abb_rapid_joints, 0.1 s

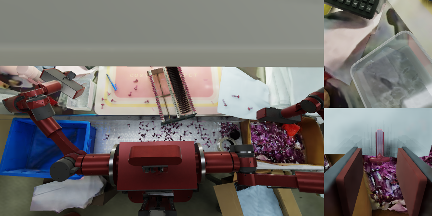R joints 91 34 -68 -110 128 98 39, 235 -572 182, 1 -3 -100, -18 -98 3, 28. L joints -18 51 -40 -121 -93 120 -40, 448 413 279, 58 -2 -81, -50 -80 -34, 92. Torso joints 386. Base. Camera 65 -20 1036, 28 0 -96, -2 -100 0
T_ROB_R: MoveAbsJ [91.4,33.7,-67.6,-110.3,128.3,97.6,39.3], vmax, fine, tool0;
T_ROB_R: g_MoveTo 27.8;
T_ROB_L: MoveAbsJ [-17.6,50.8,-40.5,-121.0,-92.7,120.5,-40.3], vmax, fine, tool0;
T_ROB_L: g_MoveTo 91.8;
Set_torso [386.1];
Set_base [0.0,0.0,0.0];

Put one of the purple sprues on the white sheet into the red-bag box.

T_ROB_R: MoveAbsJ [91.1,33.3,-67.9,-110.8,127.8,97.0,39.5], vmax, fine, tool0;
T_ROB_R: g_MoveTo 27.2;
